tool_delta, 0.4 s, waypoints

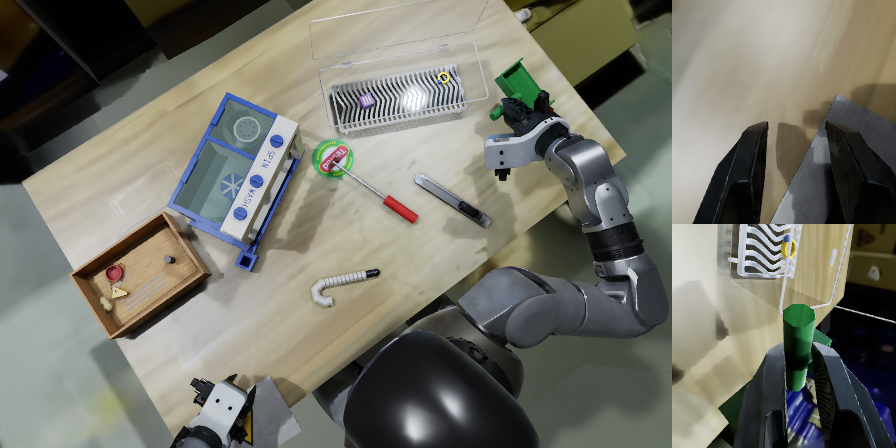R 270 722 303, -33 59 74, -27 -80 53, 13. L -148 805 -132, 30 79 54, 87 0 -49, 31. Camera 835, 0 99 16, 100 0 0

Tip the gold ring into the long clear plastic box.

R459454516511485488487 L500499500500500500501
